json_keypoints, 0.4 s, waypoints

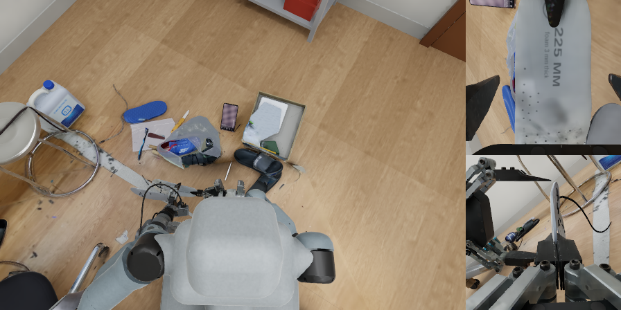R 252 192 226, 9 99 -5, 78 -11 -62, 2. L 253 244 226, 72 -18 -67, -67 3 -74, 97. Camera 33 6 1496, 30 0 -95, 3 -100 1
{"right": {"points": [240.4, 72.5, 232.0, 243.3, 193.0, 232.5, 260.3, 190.6, 218.9]}, "left": {"points": [166.5, 265.8, 305.7, 213.7, 245.3, 182.6, 292.6, 242.2, 269.0]}}

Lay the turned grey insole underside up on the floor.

{"right": {"points": [243.1, 74.0, 241.6, 241.8, 193.8, 229.7, 261.7, 192.3, 229.1]}, "left": {"points": [166.9, 267.4, 305.8, 212.7, 247.1, 181.3, 294.0, 243.8, 269.7]}}
